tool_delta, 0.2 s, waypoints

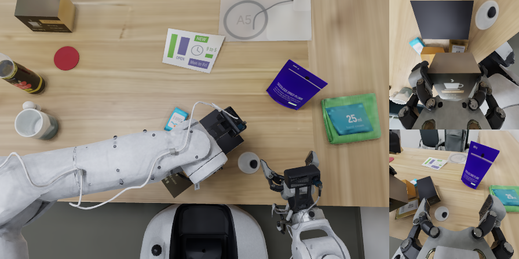R 207 694 51, -16 31 94, 98 -1 17, 120. L -1 717 58, 8 99 7, 61 1 -79, 101. Camera 866, -4 98 17, 100 4 0

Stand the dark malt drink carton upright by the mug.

R498478515508491496500 L479485482503514497473
